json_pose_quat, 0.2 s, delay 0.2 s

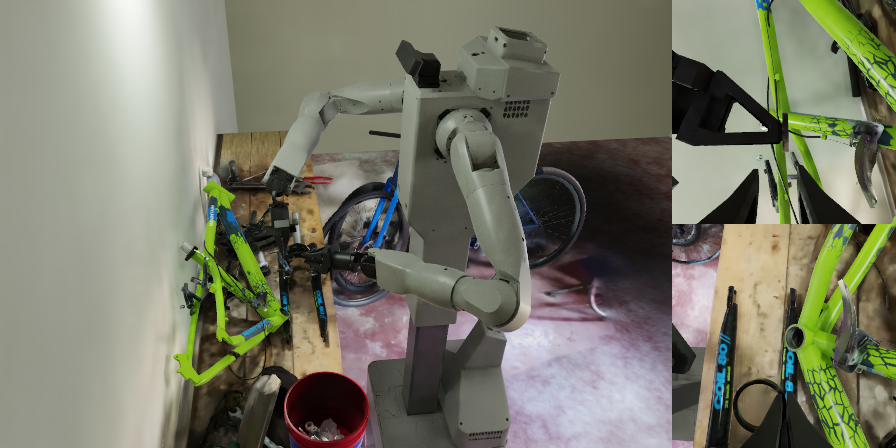R 528 132 238, -4 57 -82, 100 4 -2, 3. L 457 160 240, 89 -43 -14, -3 26 -97, 24. Camera 534 1576 1332, -9 -82 -56, -99 11 0
{"right": {"position": [0.528, 0.132, 0.238], "rotation": [0.222, -0.662, -0.687, -0.201], "gripper": 0.003}, "left": {"position": [0.457, 0.160, 0.240], "rotation": [0.406, -0.328, 0.681, -0.514], "gripper": 0.024}}

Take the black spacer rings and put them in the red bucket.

{"right": {"gripper": 0.000}, "left": {"position": [0.490, 0.144, 0.233], "rotation": [0.405, -0.328, 0.680, -0.516], "gripper": 0.025}}
